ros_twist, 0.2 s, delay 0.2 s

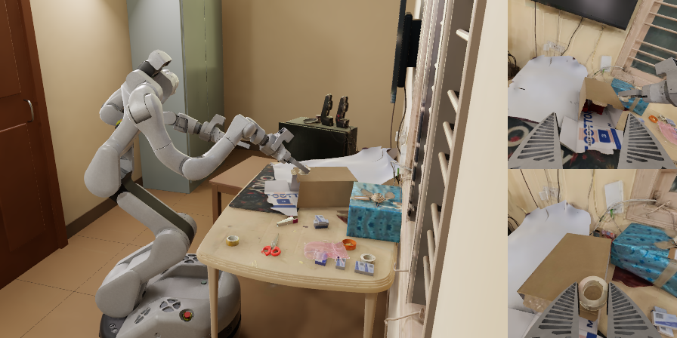R 618 98 196, 72 32 -62, 40 -92 0, 50. L 351 251 246, 95 -3 -32, 8 -95 30, 119. Camera 573 -1834 894, -9 94 -34, 100 9 0

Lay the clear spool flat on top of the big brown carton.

right_twist: {linear: {x: 0.030, y: 0.067, z: -0.094}, angular: {x: -0.01, y: 0.01, z: 0.06}}
right_gripper: {position: 0.045}
left_twist: {linear: {x: 0.000, y: 0.000, z: 0.000}, angular: {x: 0.00, y: 0.00, z: 0.00}}
left_gripper: {position: 0.119}
